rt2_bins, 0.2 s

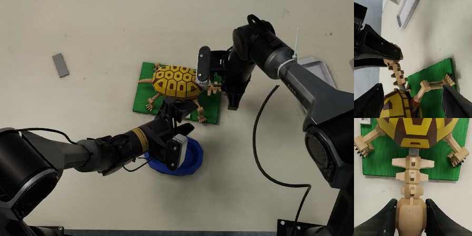R 358 -120 84, 2 8 -100, 99 -13 1, 30. L 275 -27 93, 51 -77 -39, -48 12 -87, 59. Camera 7 -7 865, 33 1 -94, 0 -100 -1

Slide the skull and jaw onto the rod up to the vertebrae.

0 128 128 128 128 128 128 146 128 128 128 128 128 128 102
